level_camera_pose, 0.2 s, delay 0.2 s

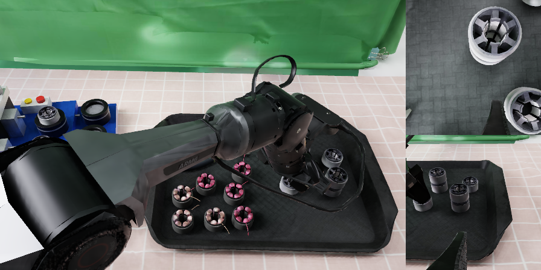R 322 383 158, -2 31 95, 100 0 2, 100. L 167 470 353, 33 90 29, 65 1 -76, 46. Camera 521, 2 73 68, 100 -2 0
R580596289498531595600500502100 L542617338533590529565501424046

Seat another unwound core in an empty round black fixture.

L542617337534589529564501423047
